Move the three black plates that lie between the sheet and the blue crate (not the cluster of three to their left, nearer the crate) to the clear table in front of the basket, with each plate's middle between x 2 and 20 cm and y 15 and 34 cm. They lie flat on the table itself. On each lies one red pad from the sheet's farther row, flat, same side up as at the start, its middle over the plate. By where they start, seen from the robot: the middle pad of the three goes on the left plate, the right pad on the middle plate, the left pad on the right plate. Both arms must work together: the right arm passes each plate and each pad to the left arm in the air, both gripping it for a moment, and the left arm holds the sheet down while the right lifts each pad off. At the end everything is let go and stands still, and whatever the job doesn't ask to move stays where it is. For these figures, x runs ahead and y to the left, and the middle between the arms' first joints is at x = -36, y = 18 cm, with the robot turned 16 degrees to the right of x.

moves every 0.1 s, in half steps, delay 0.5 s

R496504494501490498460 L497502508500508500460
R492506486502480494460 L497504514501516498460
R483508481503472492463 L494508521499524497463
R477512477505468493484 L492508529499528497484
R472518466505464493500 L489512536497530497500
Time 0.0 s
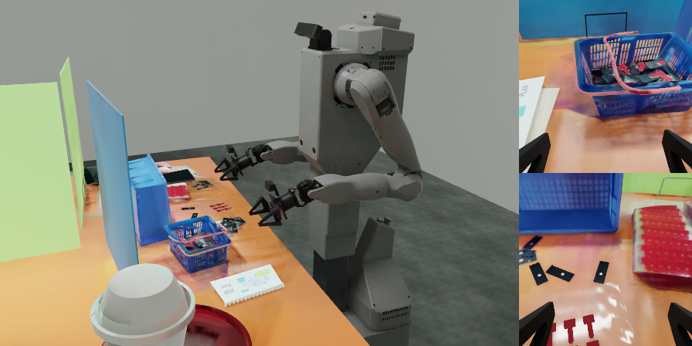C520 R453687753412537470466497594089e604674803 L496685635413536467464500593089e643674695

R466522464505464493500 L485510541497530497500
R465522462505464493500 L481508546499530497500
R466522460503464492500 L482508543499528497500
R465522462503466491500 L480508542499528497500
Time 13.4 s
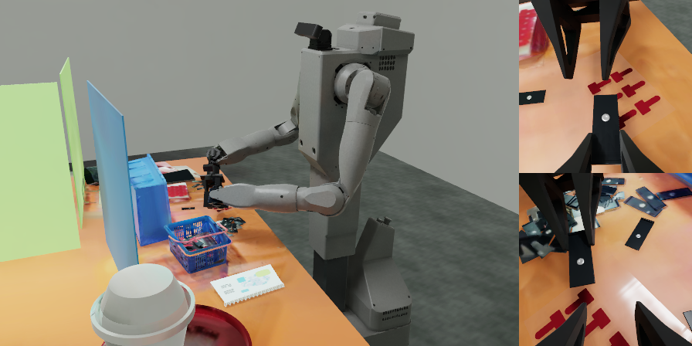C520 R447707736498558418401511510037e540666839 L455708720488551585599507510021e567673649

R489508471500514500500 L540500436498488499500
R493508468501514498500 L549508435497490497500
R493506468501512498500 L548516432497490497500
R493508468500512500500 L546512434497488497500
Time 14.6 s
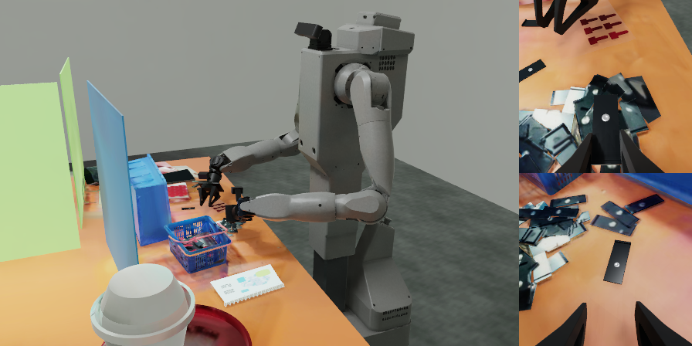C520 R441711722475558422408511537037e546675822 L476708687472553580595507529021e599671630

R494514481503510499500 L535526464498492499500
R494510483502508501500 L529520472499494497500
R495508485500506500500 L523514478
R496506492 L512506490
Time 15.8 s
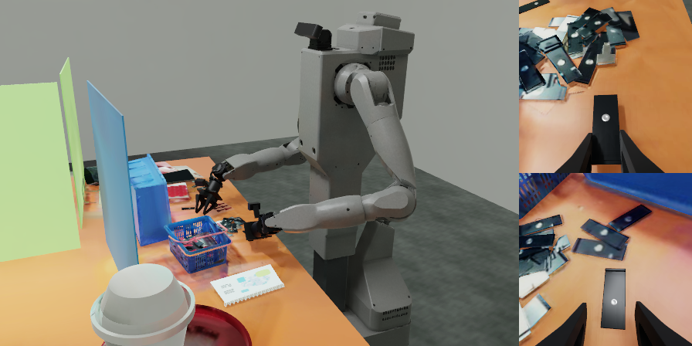C520 R437715712462557427416511553037e550681808 L490716667462556574591508541021e617666624

R500506500 L503506499
R502506501 L502504501
R501506503
R501506503
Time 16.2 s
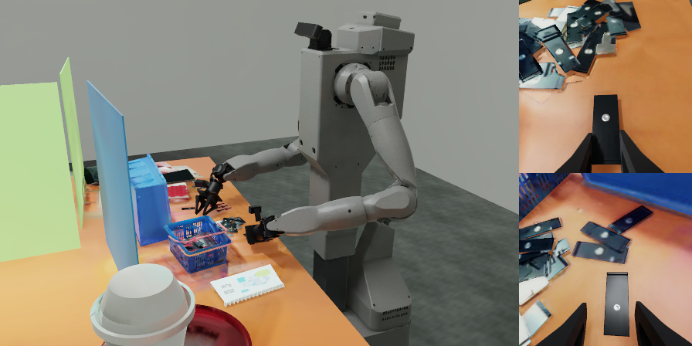C520 R437715710460557428417511555037e551681807 L491719666462556574591507541021e618666624

R501504503
hold
hold
hold
hold
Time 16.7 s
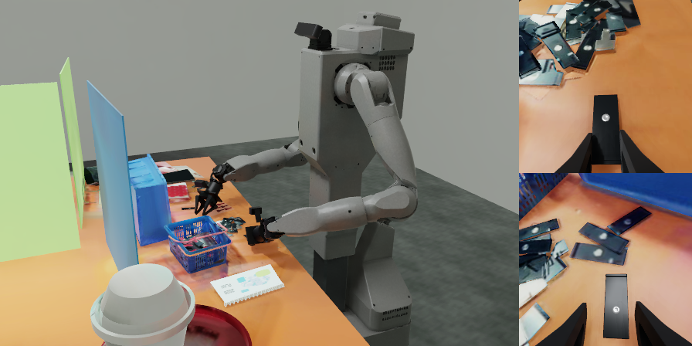C520 R437715710460557428417511555037e551681806 L491719666462556574591507541021e618666624

hold
R502508501 L500500500500498500514
R502514501500502500500 L501500498500498500510
R502518501 L502500501500500500505
R503516499
R500514500
R498514499
R498512499
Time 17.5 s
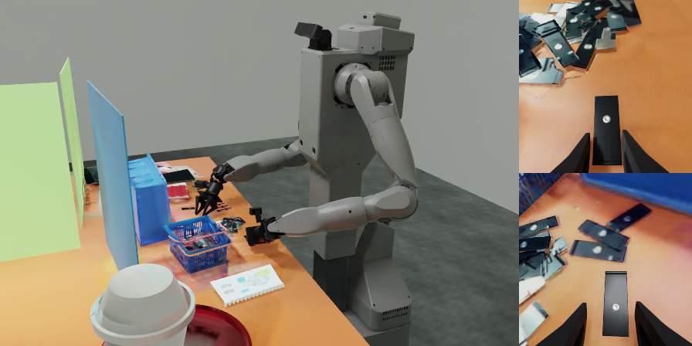C520 R437717711459558429418510556037e552681806 L491720666461556574590507542031e618666624

R497510501501502498487
R499508502501502498487
R503508499501500498493
R504506499
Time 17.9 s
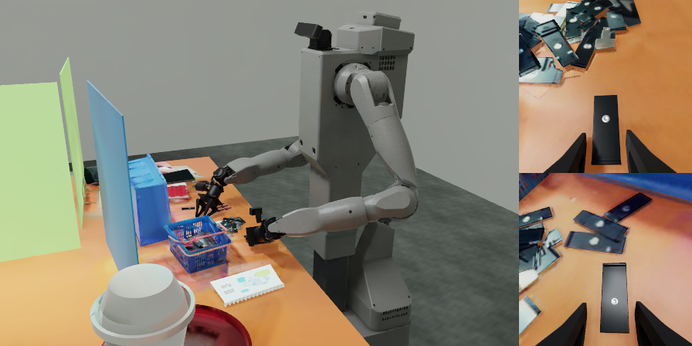C520 R437720711459557429418510556037e552681805 L491720666461556574590507542031e618666624

R504506499
R504508499
R504506499501500498494
R503506499501500498494
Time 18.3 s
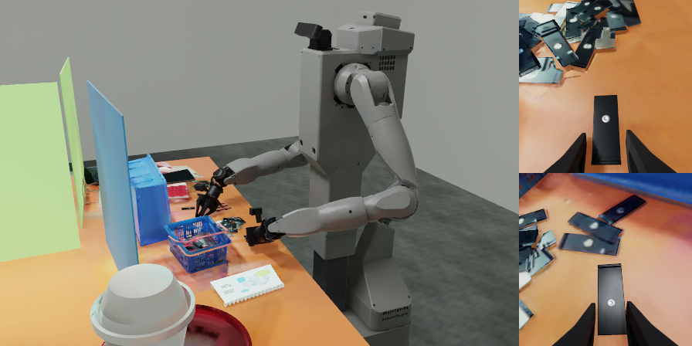C520 R436720711458557429418510557024e552682805 L491720666461556574590507542031e618666624

R502506501
R502506501
R502504501
R502506501
R502506501
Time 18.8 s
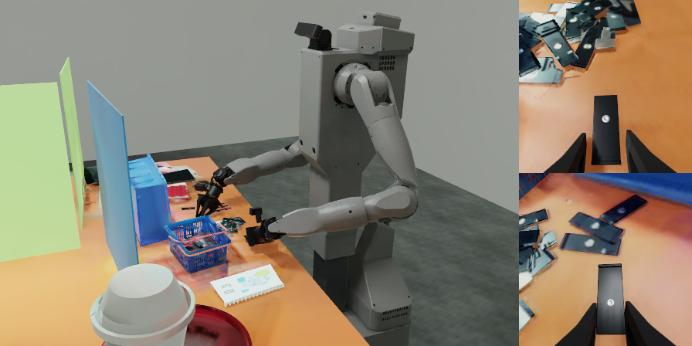C520 R436720711458557429418510557021e552682805 L491720666461556574590507542031e618666624

R502504501
R502506501
R502506501
R502504501
R502506501
R502506501
R502506501
R501496498 L497486503
R499488497 L494470506
R501482498501494498500 L480456525502506501507
R500476500500486500500 L469452538502512501507
R496478499499490502500 L471464528502508501500
R487470512501492504500 L459466530502506505500
R491462512499486504500 L459474549504510501500
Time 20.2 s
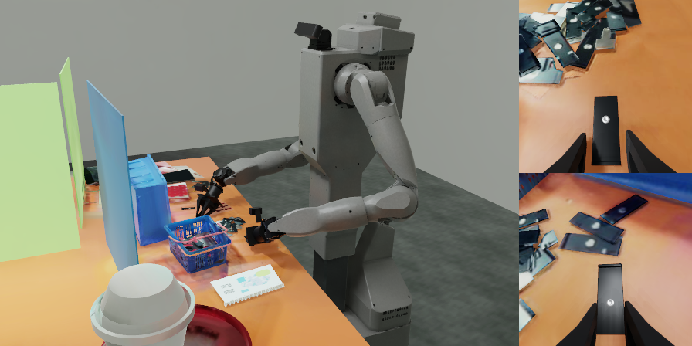C520 R436720711458558430419511557021e552681805 L491718667461556573590507542031e618666624

R493460512497484503500 L455474558504512501500
R492458523498486506500 L448474562503512503500
R499458525498484506500 L446480559503512503500
R503460527499482504500 L448482555504512501500
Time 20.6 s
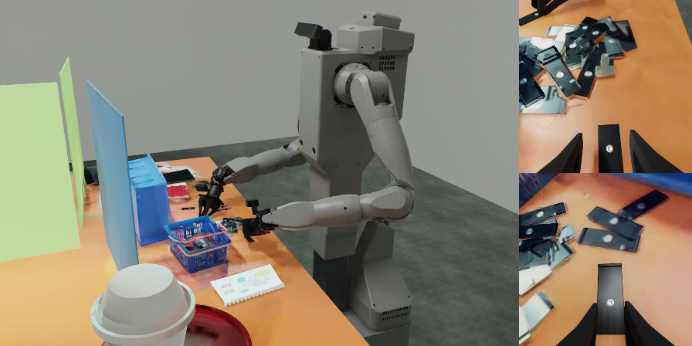C520 R439719711465559427415512551021e550680808 L487711671465555576592507537037e612667625

R503468533499484504500 L447484557504512501500
R503470533499484504500 L450488561504512501500
R507472532497484503500 L450488561504510501500
R507476534497484503500 L452488561504510501500
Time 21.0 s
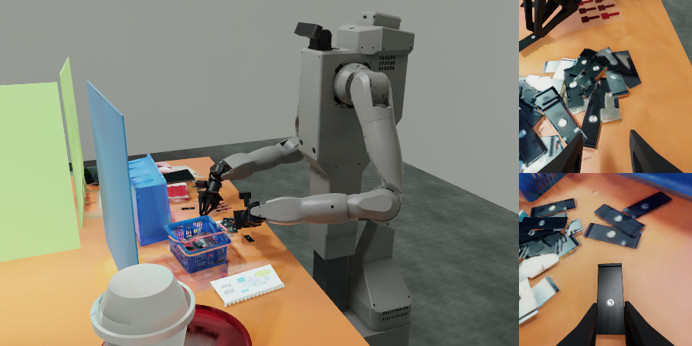C520 R441715714474559424409513541021e546678815 L479709684473554580596506529037e602670629

R509480535499484504500 L451490563503512503500
R509482535499484504500 L451492563503512503500
R511482534499484504500 L453492564504512501500
R513484535499484502500 L455494565504512501500
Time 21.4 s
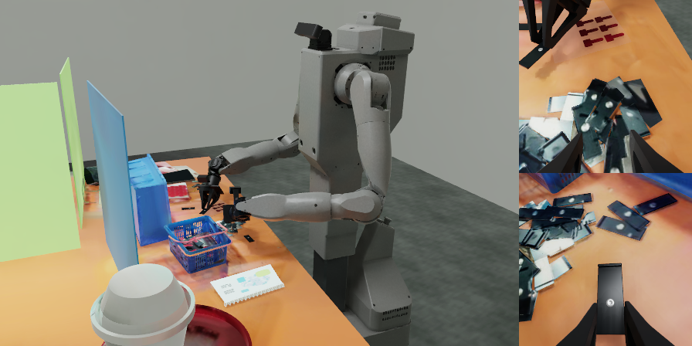C520 R443712721483559421405512530021e543674823 L471708695479552583598505521037e589672634

R513486535497482501500 L455496565504512501500
R511488534497484503500 L460496564504510501500
R506488530499486504500 L466496558501506503500
R508490524499488502500 L473498550501504503500
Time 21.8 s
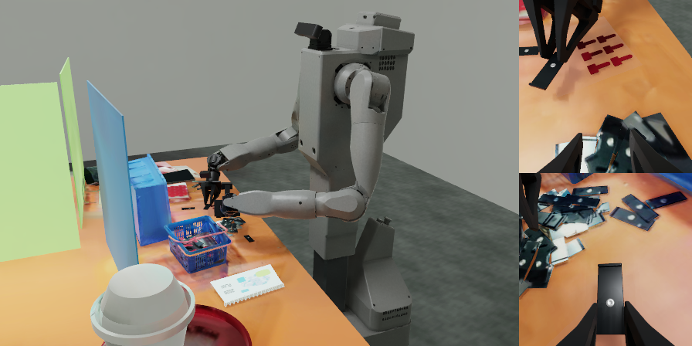C520 R445710727492559420402512519021e540670830 L463708707486551585599505513037e577673642

R503490520497492501500 L479498539
R503490514497492501500 L481500529502502501500
R505490510497492501500 L485498524
R501490509499494504500 L488500521
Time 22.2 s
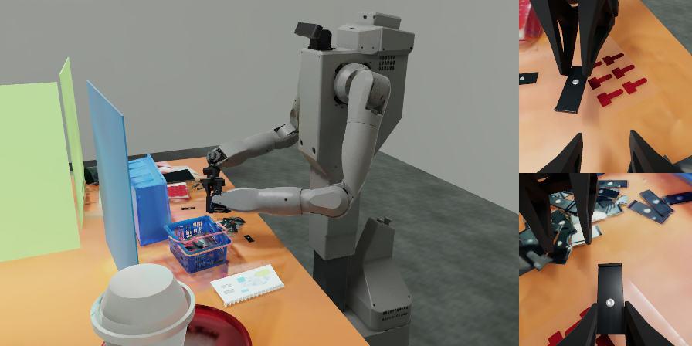C520 R449709733501559419401511507021e538667836 L456708719491550586600506507037e567673649

R500488506499494504500 L493500519
R502490505497494501500 L494500517
R501490504 L493500514
R498490506497496501500 L492500516
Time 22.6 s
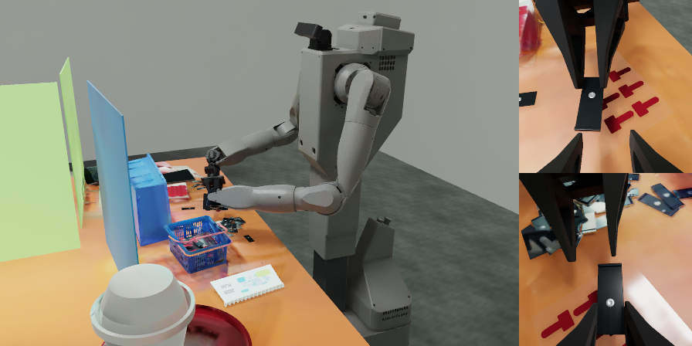C520 R450709736506559419401511501021e538665839 L453709726493549587600506505037e563673654

R499488504497494503500 L493498514
R497488501 L495498509
R496488499 L497498503
R497488497 L496498501
